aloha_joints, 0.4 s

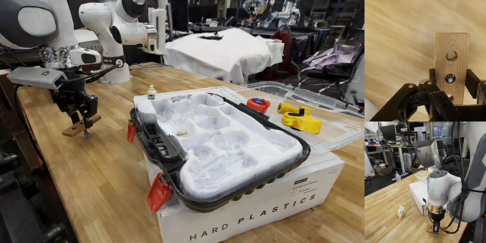R joints 20 16 3 -153 -2 170 3, 372 164 55, 0 1 -100, -35 93 0, 40. Camera 196 -368 330, 67 55 -50, 64 -77 0
[0.357, 0.277, 0.047, -2.676, -0.028, 2.964, 0.047, 0.47]

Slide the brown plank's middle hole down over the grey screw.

[0.365, 0.300, 0.041, -2.660, -0.032, 2.966, 0.056, 0.01]
